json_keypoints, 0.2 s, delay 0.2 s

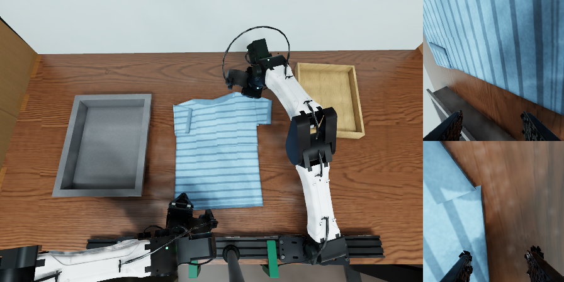R 561 -77 31, 32 18 -93, 94 -19 29, 35. L 136 142 80, 74 0 -67, -66 17 -73, 40. Camera 64 35 799, 35 3 -94, 1 -100 -3
{"right": {"points": [523.1, -98.4, 143.0, 535.5, -71.3, 23.5, 587.3, -81.8, 39.3]}, "left": {"points": [47.7, 141.6, 160.8, 116.6, 147.0, 58.2, 156.2, 137.0, 101.7]}}

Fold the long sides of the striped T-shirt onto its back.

{"right": {"points": [516.1, -94.0, 184.3, 527.2, -66.6, 64.6, 576.7, -91.6, 77.0]}, "left": {"points": [78.4, 133.1, 217.6, 132.4, 137.7, 106.4, 178.3, 142.9, 145.3]}}
